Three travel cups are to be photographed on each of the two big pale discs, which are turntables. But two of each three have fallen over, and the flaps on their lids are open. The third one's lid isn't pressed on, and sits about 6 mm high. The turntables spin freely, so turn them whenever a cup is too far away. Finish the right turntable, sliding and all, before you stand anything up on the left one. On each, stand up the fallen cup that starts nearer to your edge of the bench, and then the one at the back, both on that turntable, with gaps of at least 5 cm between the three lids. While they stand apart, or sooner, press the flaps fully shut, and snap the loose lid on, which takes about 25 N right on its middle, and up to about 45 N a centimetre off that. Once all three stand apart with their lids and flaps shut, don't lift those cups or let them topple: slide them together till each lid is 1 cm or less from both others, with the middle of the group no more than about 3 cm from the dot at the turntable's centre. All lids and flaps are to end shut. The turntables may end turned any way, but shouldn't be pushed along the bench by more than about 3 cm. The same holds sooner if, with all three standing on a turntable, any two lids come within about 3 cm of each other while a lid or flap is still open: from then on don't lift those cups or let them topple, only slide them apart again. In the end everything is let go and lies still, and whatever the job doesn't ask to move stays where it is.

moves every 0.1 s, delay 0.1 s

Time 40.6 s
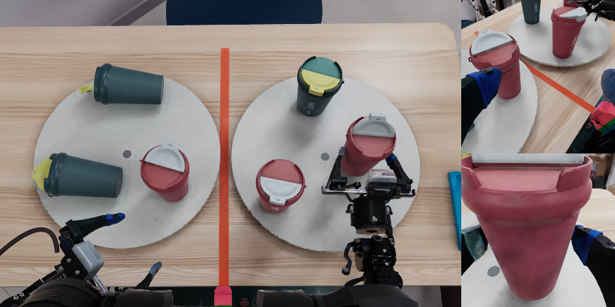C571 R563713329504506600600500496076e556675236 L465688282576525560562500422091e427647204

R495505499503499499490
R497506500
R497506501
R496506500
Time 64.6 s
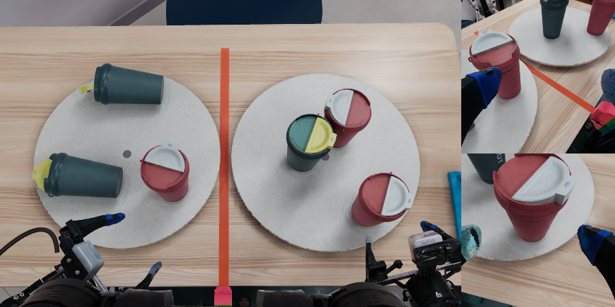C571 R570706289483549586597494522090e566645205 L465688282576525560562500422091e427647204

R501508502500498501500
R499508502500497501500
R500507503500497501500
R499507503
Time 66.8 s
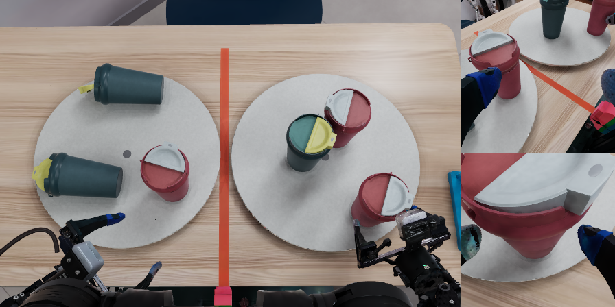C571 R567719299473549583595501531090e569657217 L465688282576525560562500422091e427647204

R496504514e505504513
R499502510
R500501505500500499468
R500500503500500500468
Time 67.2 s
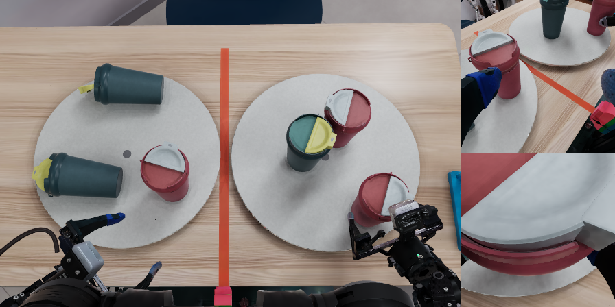C571 R566721303471550582594501533084e570659221 L465688282576525560562500422091e427647204

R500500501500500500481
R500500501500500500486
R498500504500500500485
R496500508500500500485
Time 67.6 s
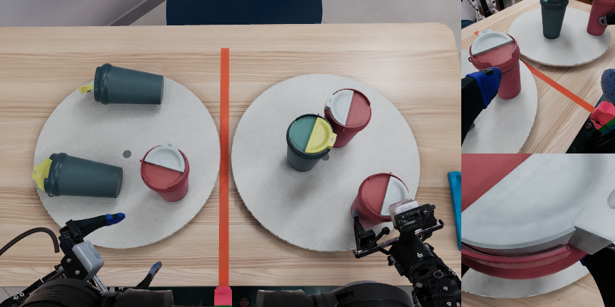C571 R566721304471550582594500533074e570659221 L465688282576525560562500422091e427647204

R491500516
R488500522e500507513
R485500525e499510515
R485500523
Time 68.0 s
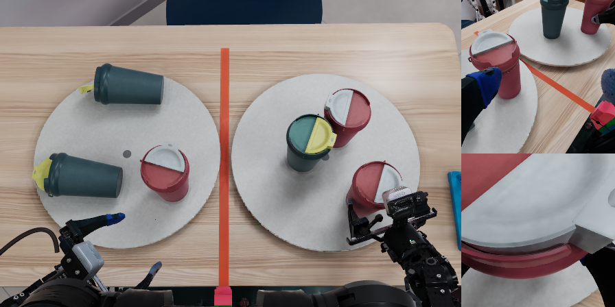C571 R563721310472550582595500532074e570661225 L465688282576525560562500422091e427647204

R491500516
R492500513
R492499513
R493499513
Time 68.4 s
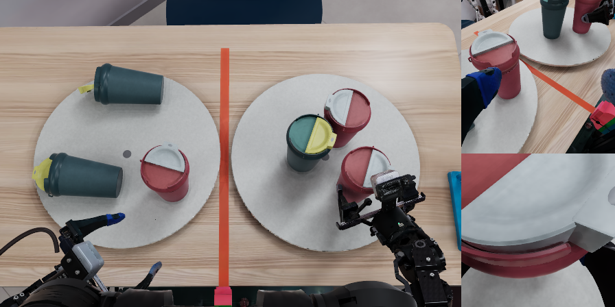C571 R559721316471550582594501533074e569664229 L465688282576525560562500422091e427647204

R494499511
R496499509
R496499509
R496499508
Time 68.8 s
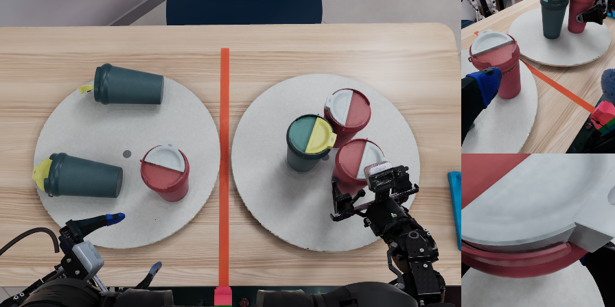C571 R557721320471550581594501533074e568666231 L465688282576525560562500422091e427647204

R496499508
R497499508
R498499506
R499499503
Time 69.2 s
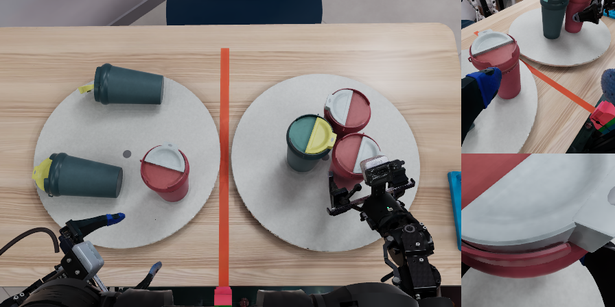C571 R556721322471550581594501533074e567667233 L465688282576525560562500422091e427647204

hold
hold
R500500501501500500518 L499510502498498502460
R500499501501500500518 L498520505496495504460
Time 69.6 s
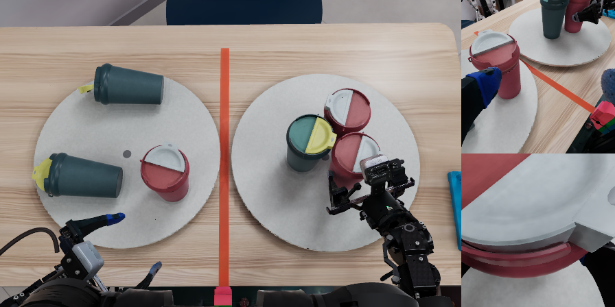C571 R556721323471550582594501533075e567667233 L465689282576526560562500422084e427647205

R500499501500500500513 L496529508494493507460e494506507
L495534509492492508460e490506510
L496531506492495506460
R503501494 L496530508493494506471
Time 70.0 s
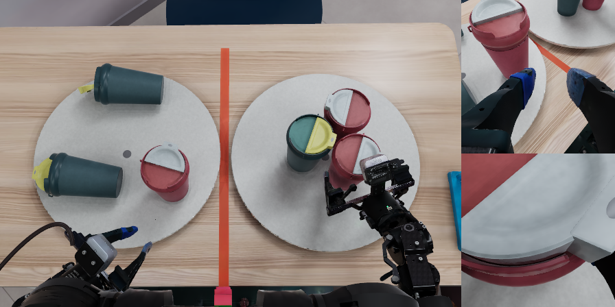C571 R556721323471550582594501533090e567667233 L464700285567538564569500428021e426650207

R505502488499500499500 L494533510492493507488
R505505484 L496529509493493506500e496511512
R508498479498501499500 L495530510493493506500e496511513
R511492472 L495534508491494507500
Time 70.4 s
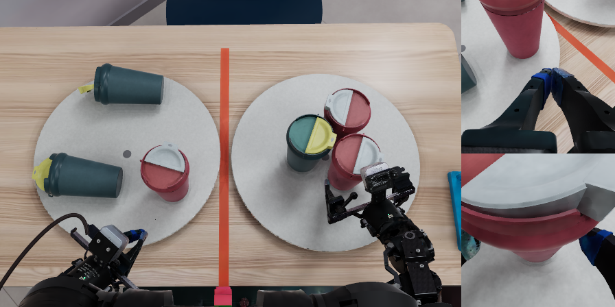C571 R556722318471551581594501533090e567666230 L462713289556551565576500435000e427656210

R510493473 L495528509493494506500
R510490473500505500500 L497528508492493506500
R511483471501509501500 L496533508491492507500
R507488478500506501500 L498523506494495505500
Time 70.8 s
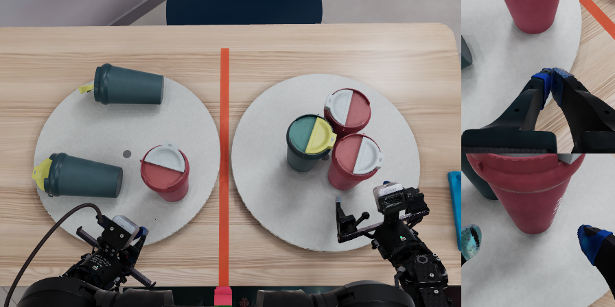C571 R561718308476551582596501528090e569660221 L459725292544564563582500443000e429662214

R505492485500505500500 L499515503496497503500
R505490489502507500500 L499513502496497503500
R503494491501504501500 L500513500497498502500
R500499495 L501510500
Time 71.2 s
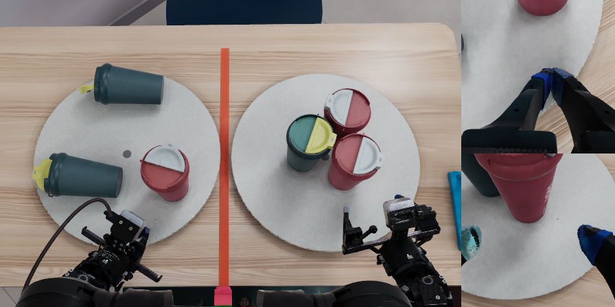C571 R563714302482550585598500520090e569655215 L458732293537570561585501447000e432666217

L500508500
L501506501
L501505501
L501505500
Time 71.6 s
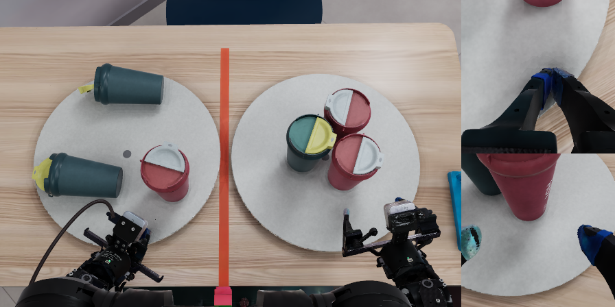C571 R563714302483550585598501520090e568655214 L458735293537570561585501447000e433667218

L491512490495500503500
L481518480490500507500
L470516480491500507500
L461516478492500506500
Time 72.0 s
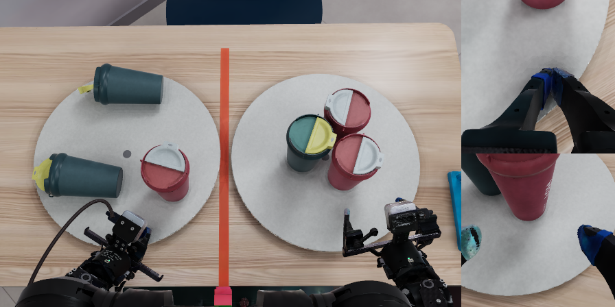C571 R563714301483550585598501520090e568655214 L458735293538570561585500447000e432667218

L458516480493500506500
L459516482493499506500
L467515484493499506500
L474515484493499506500
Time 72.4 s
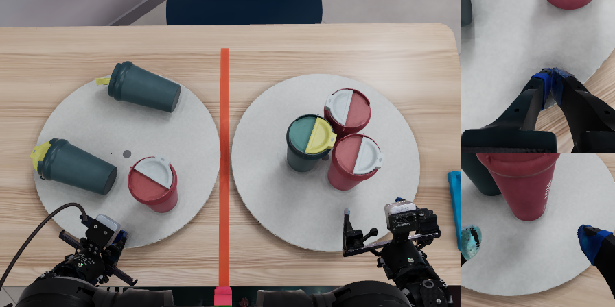C571 R563714301483550585598501520090e568655214 L446735292538570561584501446000e427664219

L489506492497499502500
L499499498500499499500
L502498499500500498500
L501491499
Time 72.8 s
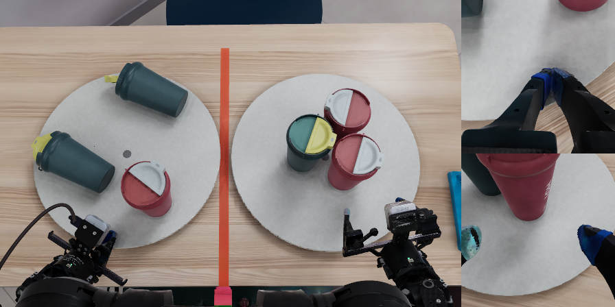C571 R563714301483550585598501520090e568655214 L442735292536570561585502447000e426663219

L501486499
L500485500e491489496
L500488500e490489498
L500491499
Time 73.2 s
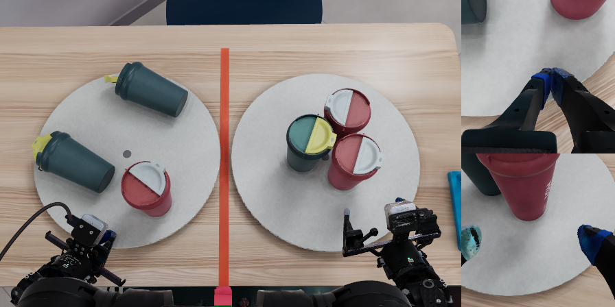C571 R563714301483550585598501520090e568655214 L442730292537570561585501448000e424660218

L502492498
L500492500
L499492501
L499492500
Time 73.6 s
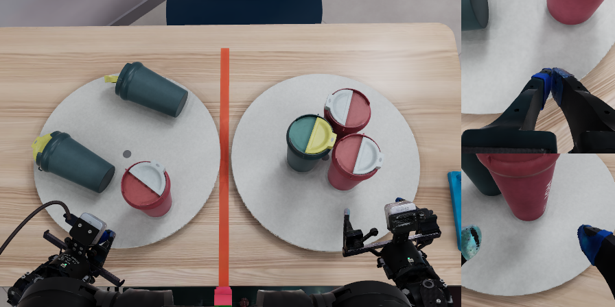C571 R563714301483550585598501520090e568655214 L443727291538570560585500447000e423658217

L499495500
L499498500
hold
hold
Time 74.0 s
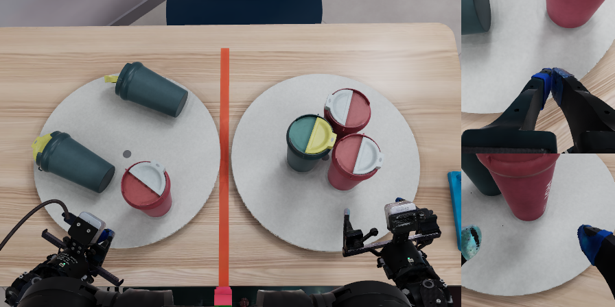C571 R563714301483550585598501520090e568655214 L443726291538570560585500447000e422657216

hold
L494500504499496499540
L489501508497492498540
L481501514495487497540
L475501519494484497540
L473500520493482496540
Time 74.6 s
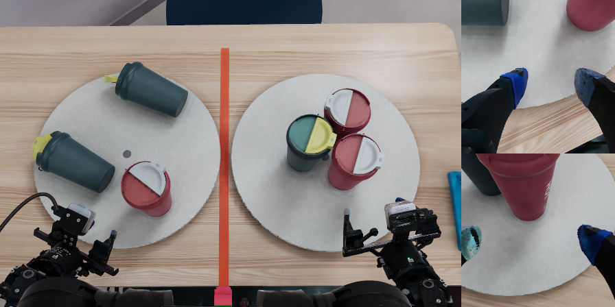C571 R563714301483550585598501520090e568655214 L438726295532573560591494458051e422659218

L473499520493482495532
L473496519493483495516
L473494519492484494505
L473491518492484494500
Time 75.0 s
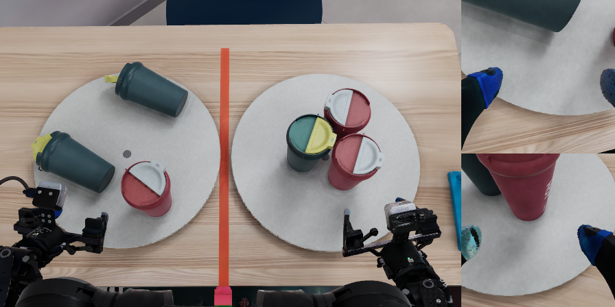C571 R563714301483550585598501520090e568655214 L427726302523578558597483484090e422662223

L473489518492484494500
L475488517492484493500
L476486517492484493500
L478485518492485493500
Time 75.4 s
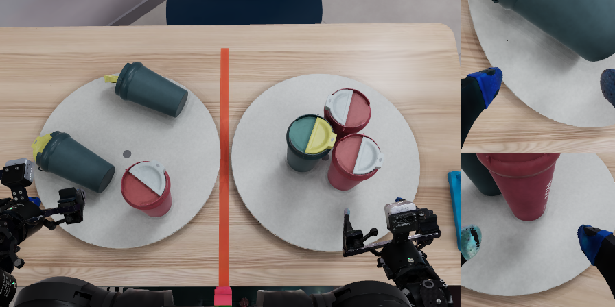C571 R563714301483550585598501520090e568655214 L417722308518584552596473510090e420664231

L480485519491485493500
L483486520490485493500
L486486521490486493500
L491488522490486492500
